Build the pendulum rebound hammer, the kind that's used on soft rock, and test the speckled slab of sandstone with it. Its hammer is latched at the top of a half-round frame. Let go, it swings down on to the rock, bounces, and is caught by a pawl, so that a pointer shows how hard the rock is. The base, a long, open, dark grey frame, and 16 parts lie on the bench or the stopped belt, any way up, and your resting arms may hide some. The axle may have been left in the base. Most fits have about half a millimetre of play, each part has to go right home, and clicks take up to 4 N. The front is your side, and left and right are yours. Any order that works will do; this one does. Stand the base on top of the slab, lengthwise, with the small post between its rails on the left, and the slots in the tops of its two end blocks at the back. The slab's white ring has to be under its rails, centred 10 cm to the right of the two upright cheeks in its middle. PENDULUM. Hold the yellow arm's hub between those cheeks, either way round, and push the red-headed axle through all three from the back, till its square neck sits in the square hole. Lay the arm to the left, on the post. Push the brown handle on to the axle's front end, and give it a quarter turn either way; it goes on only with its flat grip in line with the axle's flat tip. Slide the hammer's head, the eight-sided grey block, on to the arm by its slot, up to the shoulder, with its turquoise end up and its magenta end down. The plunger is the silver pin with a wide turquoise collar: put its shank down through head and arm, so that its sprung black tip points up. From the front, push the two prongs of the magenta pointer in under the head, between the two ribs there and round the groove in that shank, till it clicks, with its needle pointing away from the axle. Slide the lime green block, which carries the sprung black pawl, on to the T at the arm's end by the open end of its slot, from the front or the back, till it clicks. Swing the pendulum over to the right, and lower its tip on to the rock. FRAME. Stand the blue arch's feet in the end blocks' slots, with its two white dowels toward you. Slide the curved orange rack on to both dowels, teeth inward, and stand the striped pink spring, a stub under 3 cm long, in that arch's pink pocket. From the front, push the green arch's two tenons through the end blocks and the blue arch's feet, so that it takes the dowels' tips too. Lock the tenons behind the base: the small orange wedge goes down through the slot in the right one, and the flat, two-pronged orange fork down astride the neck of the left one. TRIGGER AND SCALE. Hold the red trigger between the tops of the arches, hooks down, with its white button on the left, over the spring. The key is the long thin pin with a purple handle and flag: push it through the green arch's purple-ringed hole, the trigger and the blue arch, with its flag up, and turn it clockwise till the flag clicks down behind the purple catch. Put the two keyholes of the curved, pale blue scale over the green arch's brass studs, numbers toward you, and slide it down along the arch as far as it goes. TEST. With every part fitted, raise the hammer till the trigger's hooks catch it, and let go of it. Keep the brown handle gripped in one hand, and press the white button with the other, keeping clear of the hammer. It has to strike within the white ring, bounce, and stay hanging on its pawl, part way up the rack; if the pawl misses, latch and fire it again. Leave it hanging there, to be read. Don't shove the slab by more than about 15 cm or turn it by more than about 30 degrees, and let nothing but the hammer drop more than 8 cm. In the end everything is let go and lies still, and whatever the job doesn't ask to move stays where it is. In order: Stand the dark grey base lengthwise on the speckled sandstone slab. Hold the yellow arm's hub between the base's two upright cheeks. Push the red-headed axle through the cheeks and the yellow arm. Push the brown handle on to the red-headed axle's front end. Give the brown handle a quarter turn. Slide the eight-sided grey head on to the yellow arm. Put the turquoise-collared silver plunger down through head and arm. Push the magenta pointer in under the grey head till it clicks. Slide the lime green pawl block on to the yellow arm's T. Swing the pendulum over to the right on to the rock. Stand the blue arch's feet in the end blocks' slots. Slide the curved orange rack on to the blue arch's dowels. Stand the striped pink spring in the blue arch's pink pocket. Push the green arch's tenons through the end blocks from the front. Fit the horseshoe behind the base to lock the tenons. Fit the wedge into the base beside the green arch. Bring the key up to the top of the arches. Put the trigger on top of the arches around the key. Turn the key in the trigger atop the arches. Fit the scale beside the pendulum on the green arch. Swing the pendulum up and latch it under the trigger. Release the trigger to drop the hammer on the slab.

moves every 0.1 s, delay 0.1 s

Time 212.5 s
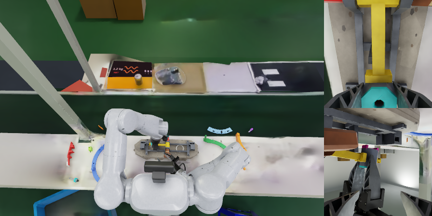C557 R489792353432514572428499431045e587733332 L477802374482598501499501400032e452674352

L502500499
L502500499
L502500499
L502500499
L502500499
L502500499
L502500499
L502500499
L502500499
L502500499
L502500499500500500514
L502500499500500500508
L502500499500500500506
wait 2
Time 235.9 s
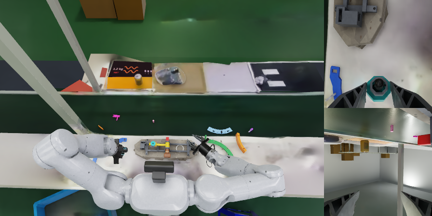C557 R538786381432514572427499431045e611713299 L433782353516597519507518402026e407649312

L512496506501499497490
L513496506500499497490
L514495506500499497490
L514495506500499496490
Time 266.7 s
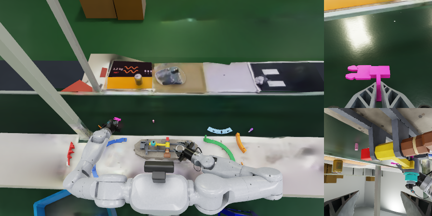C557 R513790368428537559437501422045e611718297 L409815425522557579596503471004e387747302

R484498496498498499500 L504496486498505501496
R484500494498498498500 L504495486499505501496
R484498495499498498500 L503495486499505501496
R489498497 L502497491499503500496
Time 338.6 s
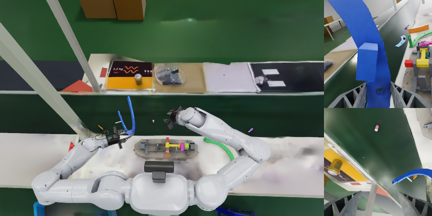C557 R501747398447573543455519413039e599706327 L448772382586524544537527411026e373713292

R512498504503494497500 L512491505498495492490
R510499503502495497500e503486495 L512491505498495492490
R509499503502496497500e502485496 L512491505498495492490
R509498504502496497500 L512491505498495492490
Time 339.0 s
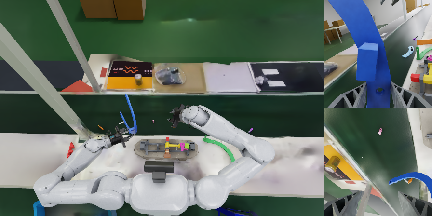C557 R505747399446574541464524410039e601702325 L453768385585516550547520414026e373718290

R505498503501497499500 L512492504498495493490
R502499502 L513492504497496492490
L513491504497496492490
L512491505498495492490
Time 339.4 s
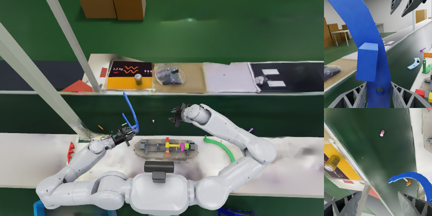C557 R506747399446574540466525409039e601700324 L457765387583509555554511417026e374722288

L513491505498495493490
Re500493499 L513492504498495492490
Re500492499 L513490504498495492490
L512492504497496492490
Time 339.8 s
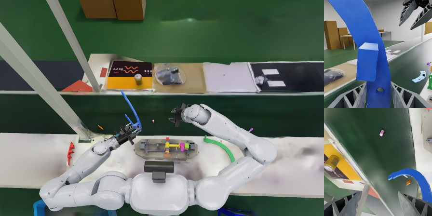C557 R506747400446574540466525409039e601699324 L462762389579503561561503421026e376728287

L513491505498496492490e507519496
L512491506498495492490
L513490504498495492490
L513491504498495493490
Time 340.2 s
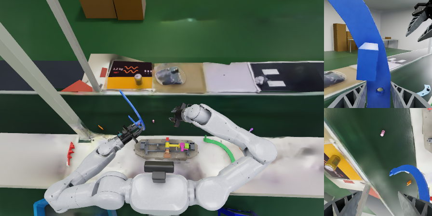C557 R506747400446574541466525409039e601699324 L466759391574497567567493426026e379735286

L513491504498496492490
Re500493499 L513491504498496492490
Re500492499 L513491505497495492490
L513490504498495493490
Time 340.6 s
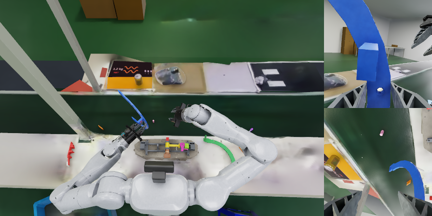C557 R506747400446574540466525409039e601698324 L470756393569492572571483431026e382741285

L513490504498495493490
L513491504498495492490
L514490504498495492490
L513491504497495493490
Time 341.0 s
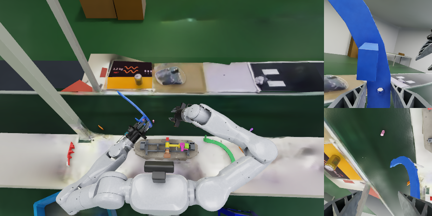C557 R506747400446574540466525409039e601697324 L475753396561488578574473438026e387748284

L513490504498495493490
L513490504498495493490
L514490504498495492490
Re500493499 L513490503498495493490
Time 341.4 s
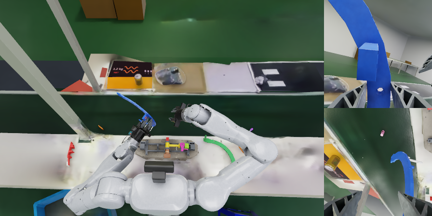C557 R506747400446574541466525409039e601696324 L479750398553485583576464445026e393755285

Re499492499 L513491503498495493490
L512490504498495493490
L512491504498495493490
L511491503499496494490
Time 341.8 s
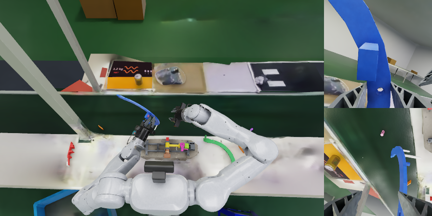C557 R506747400446574541466525409039e601695323 L483747400545484588576455453026e400761285

L510493501499498495490
L508494502499499495490
L508494502500499495490e515510500
L507494502500498495490e515510500
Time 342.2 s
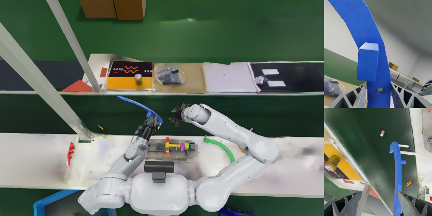C557 R506747400446574541466525409039e601695323 L486745401541482589574449456026e405765286

L507495502500499496490
L507496502500499496490
L505496502500499496490
L505496501500500497490
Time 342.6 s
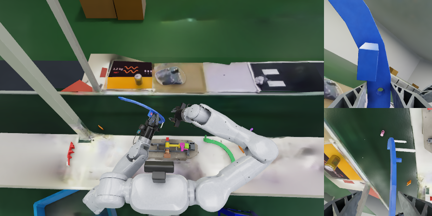C557 R506747400446574541466525409039e600694323 L488744401538480590572445458026e409768286

Re499494499 L505496502500500497490
Re499493499 L505496502500499497490
L505496501500499497490
L505496501500500497490
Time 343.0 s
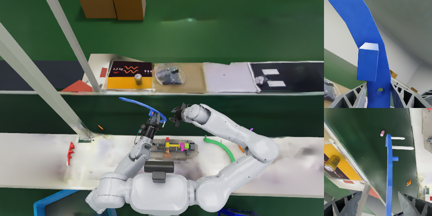C557 R506747400446574541466525409039e600693323 L489743402536479591570442458026e412769287

L505496502500501497490
L505496502501501496490
L505496501501501496490
L505497501501501497490
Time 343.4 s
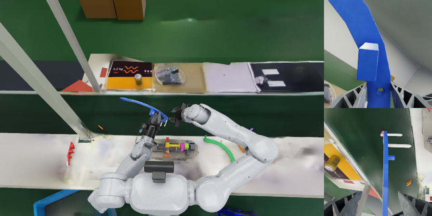C557 R506747400446574541466525409039e600693323 L491742403536477591567438458026e414770288

L505495501501501497490
L504497500
L503498499
L502499499
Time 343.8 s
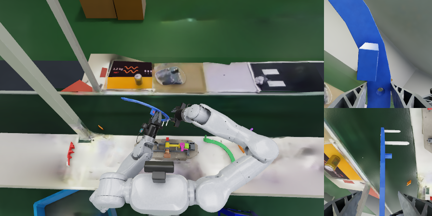C557 R506747400446574541466525409039e600693323 L492741403536475590565437457026e416771288

L501498500
L501498500
hold
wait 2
R497505502500501500483
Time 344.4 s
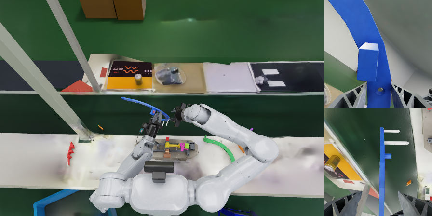C557 R506747400446574541466525409039e600693324 L492741403536475590565437457026e416771288

R495508503500501500483
R494511502499500500490
R497507502
R497507502
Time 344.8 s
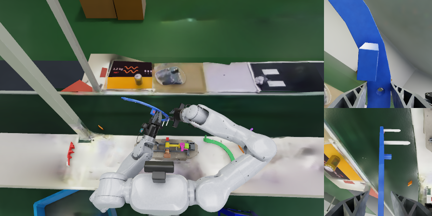C557 R504749401446574541466525409024e599693325 L492741403536475590565437457026e416771288

R496507504
R496508503
R497507503
R497507503
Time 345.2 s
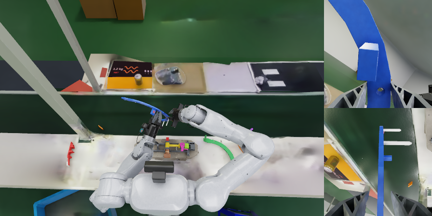C557 R502752402446574541465525410024e598694327 L492741403536475590565437457026e416771288

R497506503
R497506502
R498506502
R498506502
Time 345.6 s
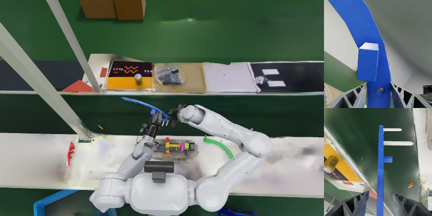C557 R501753403446574541465525410024e597694329 L492741403536475590565437457026e416771288

R499504502
R499503502
R499504502
R498505502
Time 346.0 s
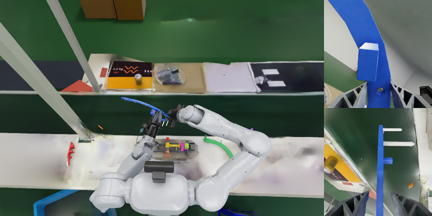C557 R500754403446574541465525410024e596695330 L492741403536475590565437457026e416771288

R498505502
R498505503
R498505503
R498505502
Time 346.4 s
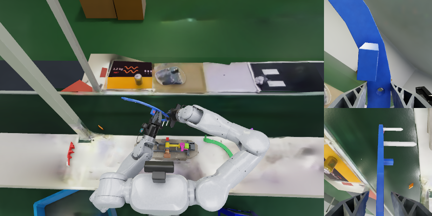C557 R499756404446574541465525410024e595695331 L492741403536475590565437457026e416771288

R498504502
R500503501500500500476
R501502501500500500476
R501501500500500500489
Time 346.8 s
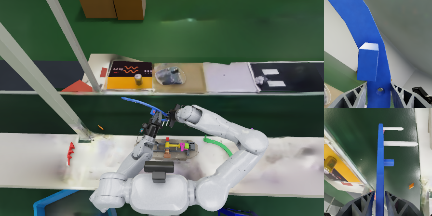C557 R499757405446574541466525409007e594696332 L492741403536475590565437457026e416771288

R501501500500501500494
R501501500500501500494
R501501500500500500494
hold
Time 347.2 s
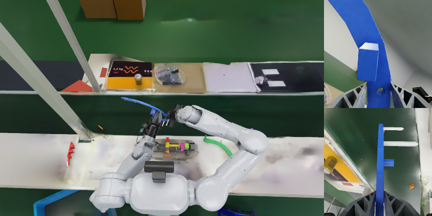C557 R499757405446574541465525410007e595696332 L492741403536475590565437457026e416771288

hold
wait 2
L500500500500500500514
L500500500500500500513
L500500500500500500511
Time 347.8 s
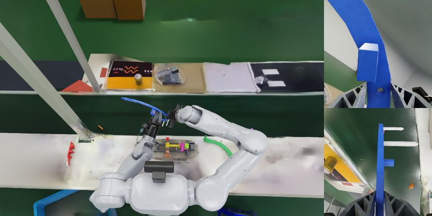C557 R499757404446574541465525410007e595696332 L492740403536475590564437457036e416771288

L500502500
L500502500
L500502500
L500502500
L496504492
L494506486
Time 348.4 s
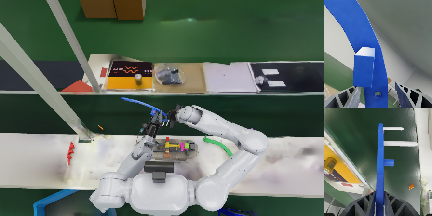C557 R499757404446574541465525410007e595696332 L492741402536475590564437457037e415770287

L493505485
L496503491
L496502492
L496501492
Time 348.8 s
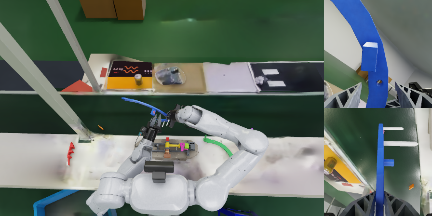C557 R499757404446574541465525410007e595696332 L490743398536475590564437457037e412769283

L496502492
L497501493
L497501493
L497501493
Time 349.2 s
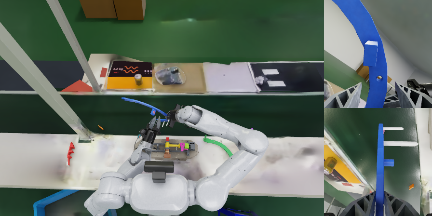C557 R499757404446574541465525410007e595696332 L489743395536475590564437457037e411768281

L497502493
L498501496
hold
hold
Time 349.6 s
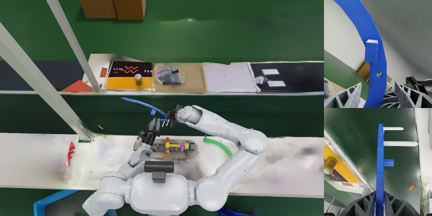C557 R499757404446574541465525410007e595696332 L488744393536476590565437457037e409767279

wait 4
L497503496498501499500
L494507492496503499500
L493509491496504499500
L493511492495504500507
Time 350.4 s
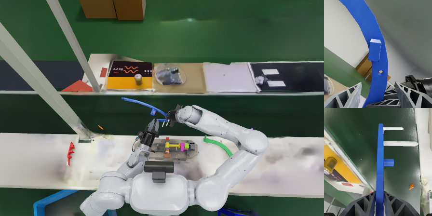C557 R499757404446574541465525410007e595696332 L486746391539478590562434457037e406765277

L492512494494504500507
L492512494494505499505
L492512495494505499500
L494510496495504500500
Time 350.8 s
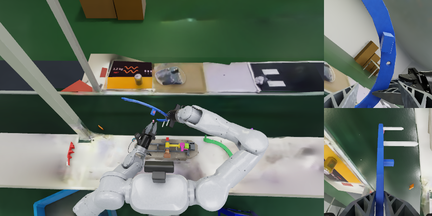C557 R499757404446574541465525410007e595696332 L483750388544485588558429459045e400760275

R500497499499500499494 L494510496495503500500
R501493499499500497494 L493512495494504500500
R501491499499500497494 L492513495493504500500
R500491499499499497494 L491512496494504500500
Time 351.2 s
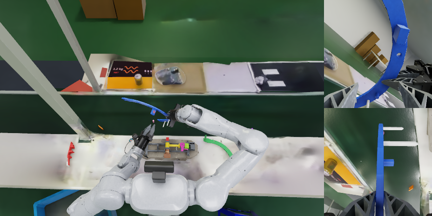C557 R499755404448576540466525409007e594694332 L480755387549492587555425462045e395755273

R500493499499499497494 L494510496495504500500
R500492498499499495494 L493511496494503500500
R501491496498499494494 L492513496493503499500
R501489496498499493494 L492513495494504499500
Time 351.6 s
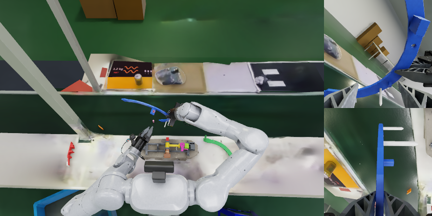C557 R500752403453580537469524408007e592690332 L478759385553498585552421466045e391751272

R502489497498499493494e489476503 L492513496494504500500
R500491498498499494494e489475502 L493512497494503501500
R503493497499499493494 L493511496494503500500
R504495494498499492494 L492513495493503499500
